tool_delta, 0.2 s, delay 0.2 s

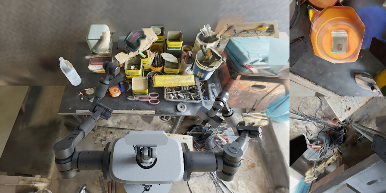R 428 1214 417, 1 100 -2, -74 2 67, 94. L -266 1180 703, 0 100 -1, 80 1 60, 94. Camera 1235, -1 88 47, 100 1 0

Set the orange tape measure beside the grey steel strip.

R500500500500500500499 L500499519500500500499
